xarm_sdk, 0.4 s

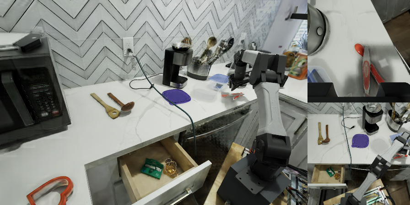R 424 -388 58, 8 -49 -87, -88 38 -30, 23. Camera -73 503 474, 72 -44 -53, -49 -87 5
arm.set_servo_cartesian([424.1, -387.9, 57.8, -161.1, -23.5, -121.0])
arm.set_gripper_position(259)

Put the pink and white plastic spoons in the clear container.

arm.set_servo_cartesian([425.5, -391.7, 55.2, -159.9, -23.2, -122.5])
arm.set_gripper_position(263)
